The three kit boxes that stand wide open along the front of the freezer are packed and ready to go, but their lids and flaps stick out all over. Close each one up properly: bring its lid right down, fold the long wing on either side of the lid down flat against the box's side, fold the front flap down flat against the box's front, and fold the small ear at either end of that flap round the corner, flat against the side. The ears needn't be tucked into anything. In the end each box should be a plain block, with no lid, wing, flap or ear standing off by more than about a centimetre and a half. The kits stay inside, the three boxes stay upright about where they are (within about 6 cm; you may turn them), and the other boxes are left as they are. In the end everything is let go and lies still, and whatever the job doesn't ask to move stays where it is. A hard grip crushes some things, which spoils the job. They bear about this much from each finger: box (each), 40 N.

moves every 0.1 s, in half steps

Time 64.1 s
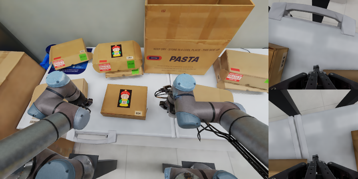C559 R544676314501600500404501526000 L418675321500600500401500486000

R510514533495500484500 L494514534497500516500
R514510543495500480500 L492510542497500520500
R513508545495500480500 L491508546497500522500
R520508543495500478500 L486508543497500522500
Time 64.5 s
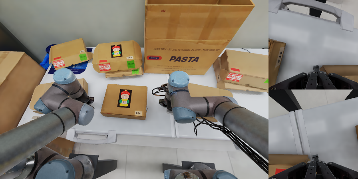C559 R545677318508600498404508526000 L417677325492600499401492486000

R526506540493500480500 L480506543497500522500
R530506538493500480500 L474504541497500522500
R534504536493500480500 L470504540497500522500
R536504534493500478500 L468504538497500522500
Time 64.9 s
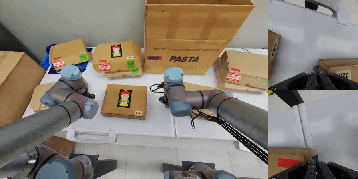C559 R549678323517598496405517526000 L414678330483599497402483486000

R530502528495500482500 L474502533497500518500
R521502521497500486500 L481502523497500514500
R513502513497500488500 L489502513497500512500
R495458512502500508500 L506458508500500492500
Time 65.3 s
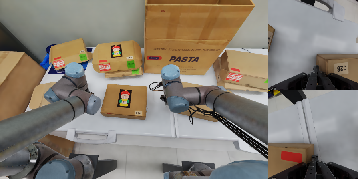C559 R552678325523597494406524526000 L412678333477597496404477486000

R479414511507500526500 L522414507503500474500
R504378504512500541500 L498378504506500458500
R534354500515500549500 L468354502507500448500
R579358490512500541500 L422358500506500458500
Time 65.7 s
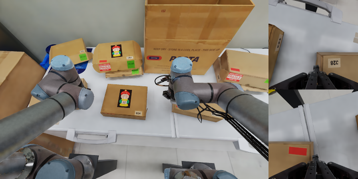C559 R552666326510599497404510526000 L411666334491600498401490486000

R613366484508500529500 L384366499506500470500
R597402485505500516500 L400402498503500484500
R611410484504500508500 L384408497502500492500
R621412481 L376410497
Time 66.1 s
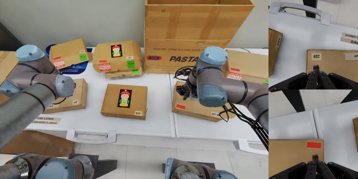C559 R565652324501600500404501526000 L399652334500600499401500486000

R609436484 L388436496
R593460485 L406460497
R573484488 L424484496
R561500491 L440502497
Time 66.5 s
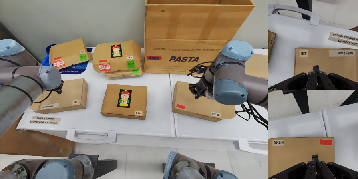C559 R576646322500600500404500526000 L387646334500600500401500486000

R553510491 L448512495
R549516491 L452516497
R547518491 L452518497
R539516492 L460516498
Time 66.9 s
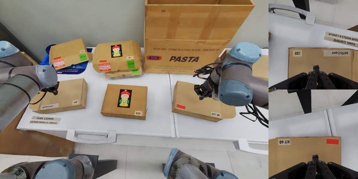C559 R583648321500600501404500526000 L381648333500600500401500486000

R538518494 L460516498
R538518494 L460516498
R541520492 L458518498
R543520492 L456518497
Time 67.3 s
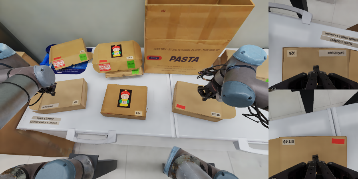C559 R587650321500600501404500526000 L376650333500600500401500486000

R544520493 L454520497
R544520493 L454520499
R546520493 L454520499
R539518492 L460516500
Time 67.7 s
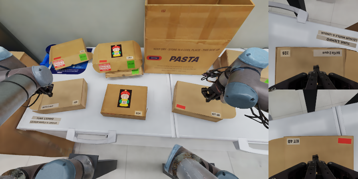C559 R593652320500600501404500526000 L371652332500600500401500486000

R539518492 L460516498
R539518492 L458516498
R543520492 L456518497
R544520493 L454518497
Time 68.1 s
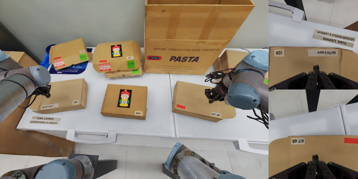C559 R597654319500600501404500526000 L366654332500600500401500486000

R544522493 L454518499
R544522493 L454518499
R545522491 L454520499
R539518492 L460516498
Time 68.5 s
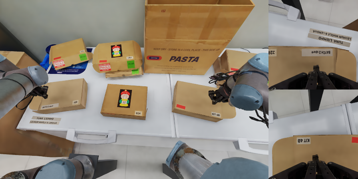C559 R603656318500600501404500526000 L360657332500600500401500486000

R539518492 L460516498
R541518492 L458516498
R543518492 L456518497
R544520493 L454518497
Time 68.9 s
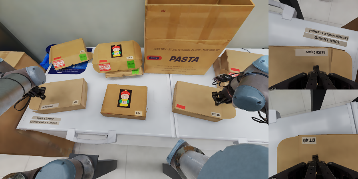C559 R607658317500600501404500526000 L356659331500600500401500486000

R544520493 L454520497
R545522491 L454520497
R545522491 L454520499
R539518492 L460516500
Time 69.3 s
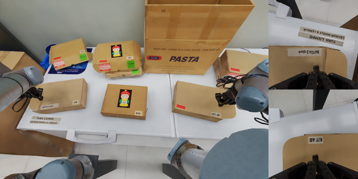C559 R613661316500600501404500526000 L350661331500600500401500486000

R539518492 L460516500
R541518492 L458516498
R543520492 L456518497
R543520492 L454520497
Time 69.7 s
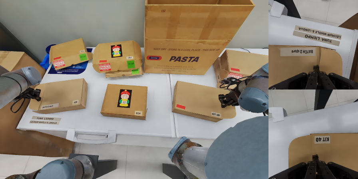C559 R618663316500600501404500526000 L345663331500600500401500486000

R544520493 L454520497
R544520493 L454520497
R545520491 L454520497
R541518492 L460516498
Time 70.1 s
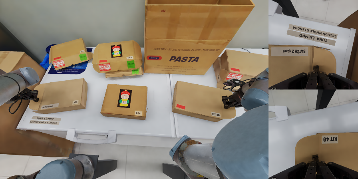C559 R623665315500600500404500526000 L340666331500600500401500486000

R530524496500500502500 L470524498500500496500
R522532497502500506500 L478532499500500494500
R514538499504500508500 L486538501503500490500
R508544498503500512500 L492544502503500488500
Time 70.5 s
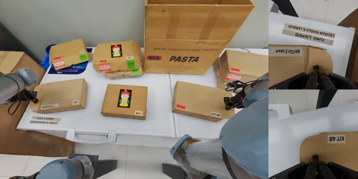C559 R626668314498600501404498526000 L337669330503600500401503486000

R504548498503500512500 L494546502503500486500
R504550498503500514500 L496548500503500486500
R502552498503500514500 L496550500503500486500
R502542500503500512500 L496540500503500488500
